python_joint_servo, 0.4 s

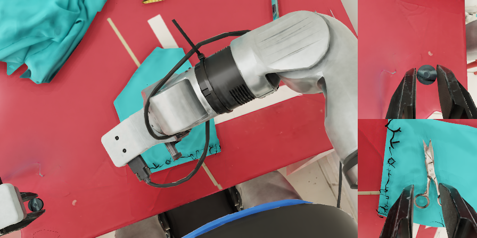R joints -83 -14 95 3 56 61 18, 207 7 31, -3 6 -100, 98 18 -2, 23. L joints 6 65 -2 8 -14 -17 -79, 170 217 68, 2 -66 -75, -100 -4 1, 17. Camera 103 26 749, 16 -6 -99, -35 -94 0
right.servo_j([-1.452, -0.252, 1.657, 0.053, 0.977, 1.058, 0.316])
right.gripper.move(0.023)
left.servo_j([0.105, 1.129, -0.037, 0.140, -0.236, -0.296, -1.376])
left.gripper.move(0.017)

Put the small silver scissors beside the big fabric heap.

right.servo_j([-1.474, -0.196, 1.743, 0.120, 0.874, 0.944, 0.413])
right.gripper.move(0.024)
left.gripper.move(0.003)
